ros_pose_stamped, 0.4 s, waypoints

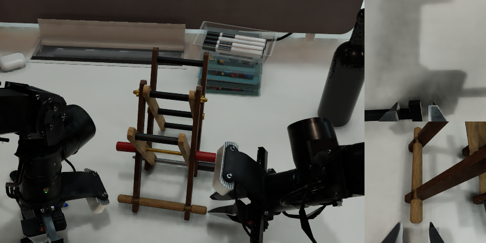R 388 -72 46, 14 81 -57, 99 -8 12, 25. L 332 210 14, -11 19 -98, -85 -53 -1, 26. Camera -28 -56 625, 72 7 -69, 10 -100 0
right_pose: {position: {x: 0.3881, y: -0.0719, z: 0.0457}, orientation: {x: -0.631, y: -0.622, z: -0.375, w: 0.272}}
right_gripper: {position: 0.0252}
left_pose: {position: {x: 0.3319, y: 0.2100, z: 0.0141}, orientation: {x: -0.868, y: 0.483, z: 0.096, w: 0.057}}
left_gripper: {position: 0.0258}

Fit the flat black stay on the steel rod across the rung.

right_pose: {position: {x: 0.3882, y: -0.0720, z: 0.0454}, orientation: {x: -0.631, y: -0.623, z: -0.375, w: 0.271}}
right_gripper: {position: 0.0256}
left_pose: {position: {x: 0.3321, y: 0.2096, z: 0.0124}, orientation: {x: -0.868, y: 0.483, z: 0.098, w: 0.061}}
left_gripper: {position: 0.0000}
